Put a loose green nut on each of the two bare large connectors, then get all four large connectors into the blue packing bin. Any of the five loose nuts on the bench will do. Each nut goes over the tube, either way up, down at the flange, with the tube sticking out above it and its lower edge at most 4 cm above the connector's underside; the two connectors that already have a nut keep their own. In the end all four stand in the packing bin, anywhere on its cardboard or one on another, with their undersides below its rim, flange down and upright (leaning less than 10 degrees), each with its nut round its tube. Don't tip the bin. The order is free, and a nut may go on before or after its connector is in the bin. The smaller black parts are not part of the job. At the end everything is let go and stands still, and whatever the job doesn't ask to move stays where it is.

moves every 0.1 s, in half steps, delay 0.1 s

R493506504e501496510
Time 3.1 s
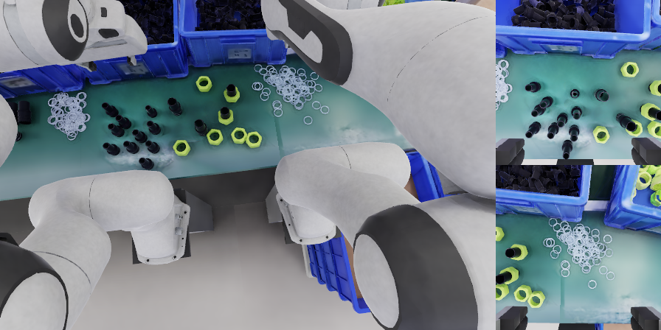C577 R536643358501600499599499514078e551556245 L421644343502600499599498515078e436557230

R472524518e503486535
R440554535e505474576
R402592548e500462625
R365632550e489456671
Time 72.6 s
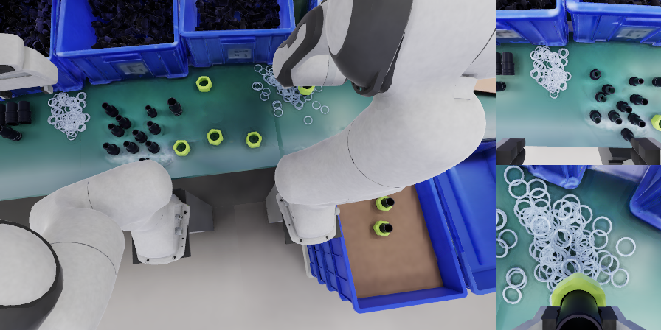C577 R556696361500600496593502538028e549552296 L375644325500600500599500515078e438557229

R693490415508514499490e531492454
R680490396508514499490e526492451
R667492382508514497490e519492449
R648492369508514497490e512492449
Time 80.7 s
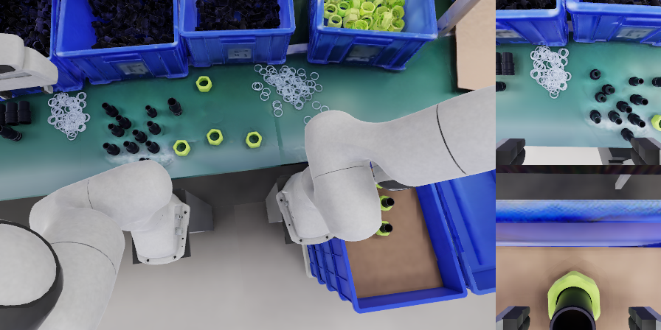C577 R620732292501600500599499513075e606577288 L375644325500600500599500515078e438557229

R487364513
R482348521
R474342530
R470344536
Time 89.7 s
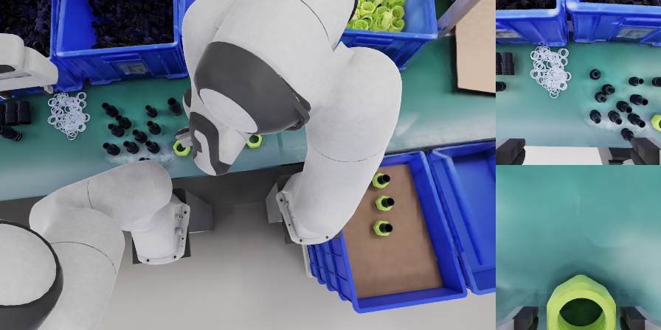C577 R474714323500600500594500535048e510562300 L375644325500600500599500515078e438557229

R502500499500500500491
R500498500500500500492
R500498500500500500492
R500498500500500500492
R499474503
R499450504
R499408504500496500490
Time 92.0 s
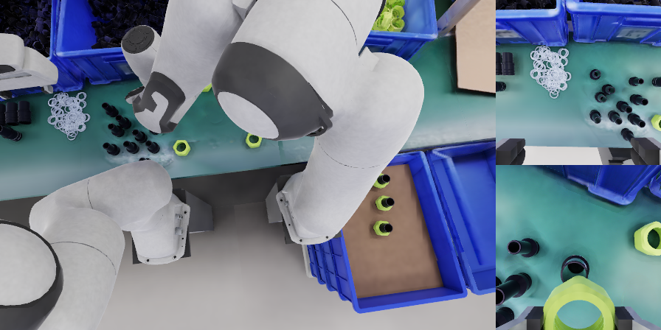C577 R444691343498600502589501546047e514559297 L375644325500600500599500515078e438557229

R485504524496490495490
R487504524496490495490
R490502520496492495490
R493506517496492495490
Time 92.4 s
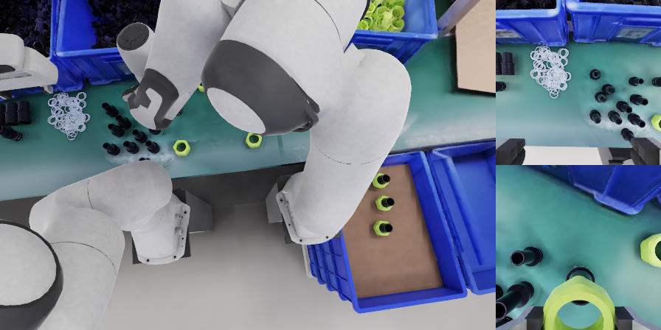C577 R441693346498600502587501549047e512561299 L375644325500600500599500515078e438557229

R496510514496492495490
R499506511496494495490
R501502510496494495490
R501498510497496497490
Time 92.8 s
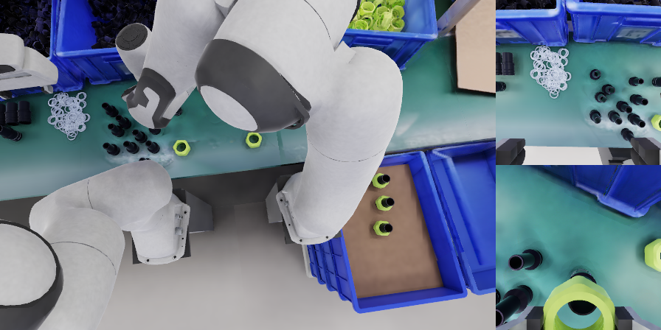C577 R440694346498600501587501550047e510562300 L375644325500600500599500515078e438557229

R501494510497496497490
R503494509497496497490
R503494508497496497490
R502494506497496497490
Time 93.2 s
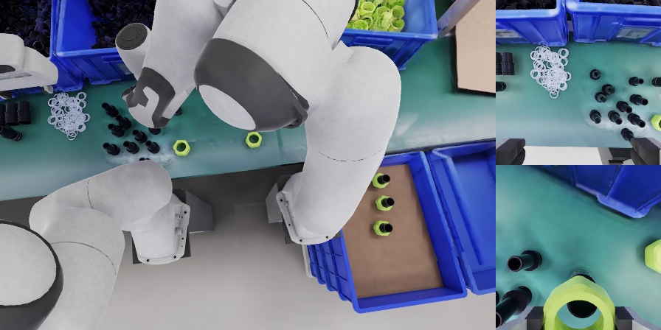C577 R440694347499600501587501550047e510563300 L375644325500600500599500515078e438557229

R501496502
hold
hold
hold
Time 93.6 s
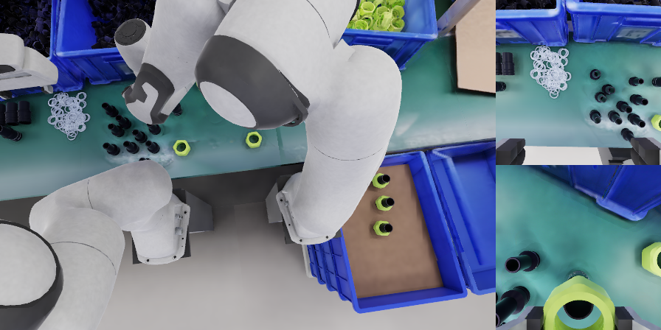C577 R441694348500600500586500551047e510563301 L375644325500600500599500515078e438557229

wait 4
R502500499
R503500497
R503500497
R503500497
R503506497
R501512497
R501514497
R499518498
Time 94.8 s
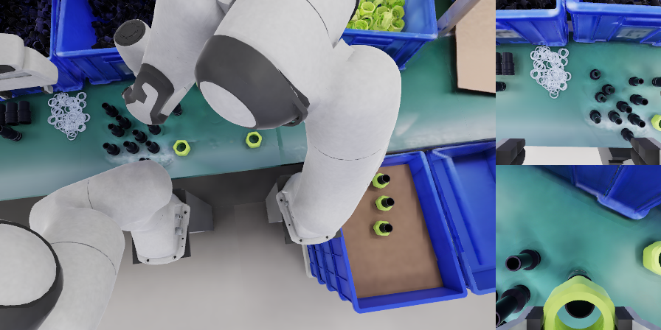C577 R441695347500600499586500551047e510563301 L375644325500600500599500515078e438557229

R497520499
R496520501
R494520502
R492522503
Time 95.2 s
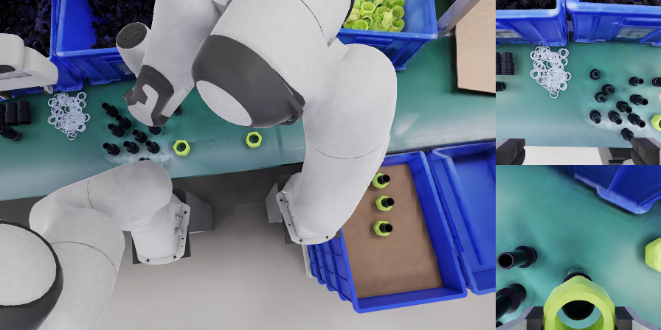C577 R442697347502600498586499551047e509564302 L375644325500600500599500515078e438557229

R493520504
R493520504
R493518504
R493514504
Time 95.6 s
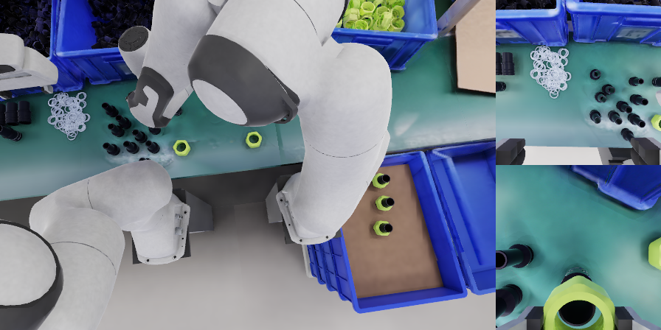C577 R442699346502600498586499551047e508564302 L375644325500600500599500515078e438557229

R491510505
R491506505
R491504505
R491504505
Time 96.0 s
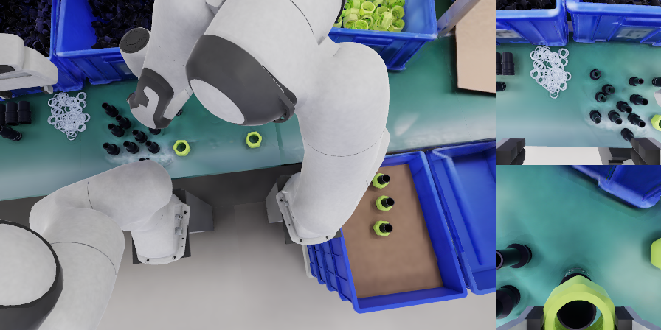C577 R442700346502600498586499551047e507565303 L375644325500600500599500515078e438557229

R491504505
R493504504
R496504501
hold
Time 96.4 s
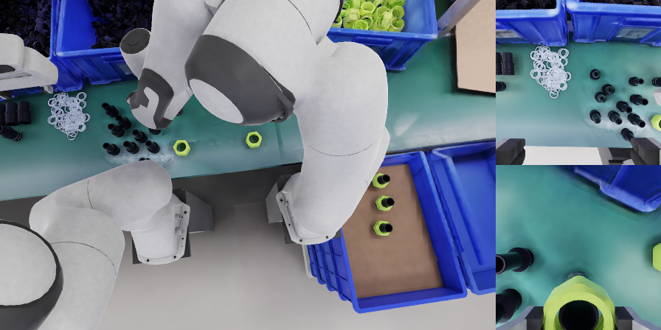C577 R441700347500600500586500551047e507565303 L375644325500600500599500515078e438557229

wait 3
R499500498
R500502500
R500504500
R500506500
R500508500
R500510500
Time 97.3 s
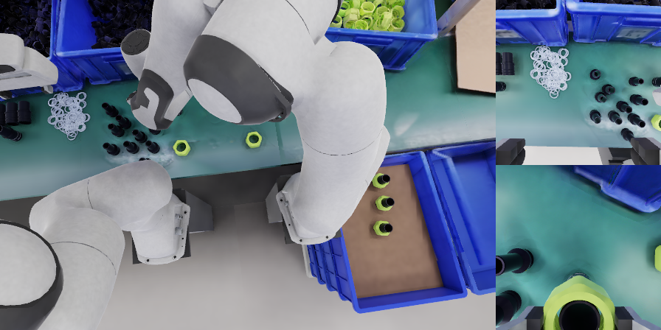C577 R441701347500600500586500552047e506566303 L375644325500600500599500515078e438557229

R500512500
R500516500
R498520501
R498522501
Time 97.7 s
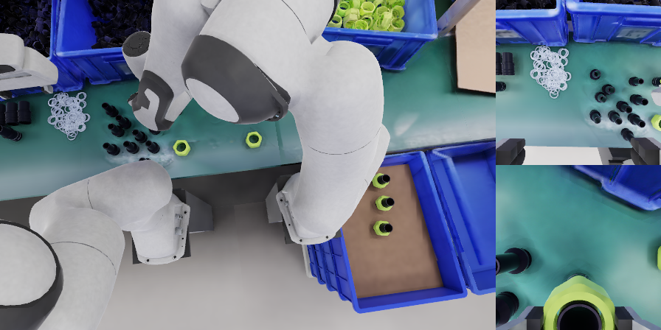C577 R441703347500600500586500551047e506566304 L375644325500600500599500515078e438557229

R498520501
R496520501
R496518501
R497516503
